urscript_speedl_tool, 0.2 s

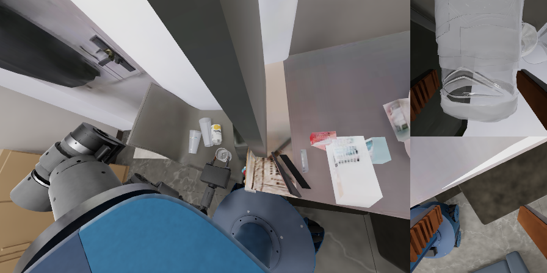R 527 337 -163, 7 99 10, 82 0 -57, 68. L -238 707 146, 26 30 92, -96 0 27, 67. Base. Head 42 79. Camera 790, -41 85 34, 90 43 0

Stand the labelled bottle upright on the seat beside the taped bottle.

speedl(in_tool([0.000, 0.000, 0.000, 0.00, 0.00, 0.00]), a=5) # right
rq_move(0) # right
speedl(in_tool([-0.011, -0.003, -0.050, 0.00, 0.00, 0.00]), a=5) # left
rq_move(0) # left
set_base([0.000, 0.000, 0.00])
set_head([0.00, 0.00])
